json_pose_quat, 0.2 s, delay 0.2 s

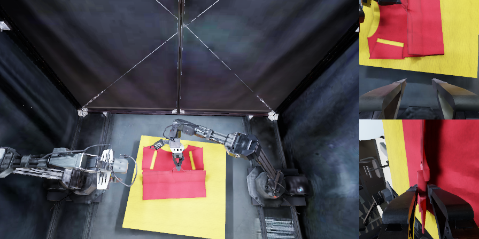R 58 -3 143, -80 -2 -60, 60 1 -80, 11. L 3 240 252, 1 -42 -91, -100 -2 0, 40. Camera -170 5 1137, 44 -1 -90, 2 -100 2
{"right": {"position": [0.058, -0.003, 0.143], "rotation": [0.312, -0.625, -0.640, 0.321], "gripper": 0.011}, "left": {"position": [0.003, 0.240, 0.252], "rotation": [0.149, 0.696, -0.685, 0.153], "gripper": 0.040}}

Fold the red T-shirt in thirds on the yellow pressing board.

{"right": {"position": [0.066, 0.000, 0.134], "rotation": [0.327, -0.618, -0.635, 0.329], "gripper": 0.040}}
